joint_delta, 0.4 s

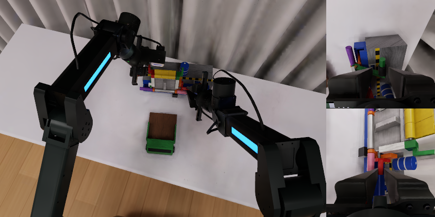R joints 17 134 78 15 -21 98, 522 -12 81, 57 57 -59, 69 6 72, 10. L joints -6 151 137 -60 17 78, 564 148 103, 23 -33 -92, 97 10 21, 27. Camera 149 6 763, 38 7 -92, 20 -98 0

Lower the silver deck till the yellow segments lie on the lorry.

R498501498500500502490 L499503497512499500473
